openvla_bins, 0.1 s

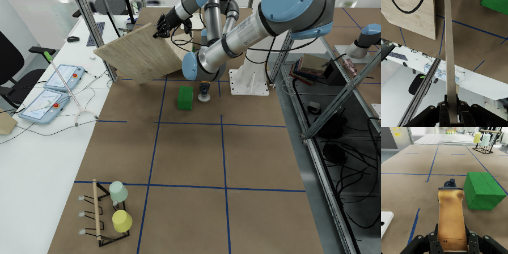R 100 -332 1362, -4 99 17, -100 -4 2, 55. L -184 -486 1018, -77 29 57, 16 95 -27, 18. Camera 1000, -1 -57 -82

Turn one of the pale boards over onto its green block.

128 130 131 128 128 128 42 130 125 130 129 125 123 0
